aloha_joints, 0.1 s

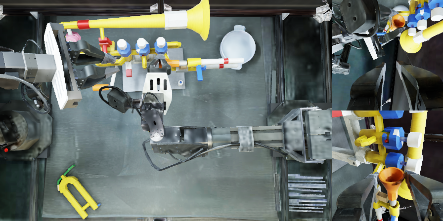R joints 2 23 -16 -60 87 10, 168 -2 257, 86 1 -51, 51 -2 86, 39. L joints 25 -23 9 167 -54 3, 127 93 392, 14 -77 -62, 93 32 -19, 16. Camera 1 -5 857, 8 -2 -100, 0 -100 2
[0.429, -0.397, 0.160, 2.914, -0.949, 0.050, 0.26, 0.027, 0.398, -0.272, -1.040, 1.525, 0.166, 0.62]

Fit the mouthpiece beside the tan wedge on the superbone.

[0.429, -0.397, 0.160, 2.914, -0.949, 0.050, 0.25, 0.027, 0.370, -0.237, -1.041, 1.515, 0.178, 0.00]
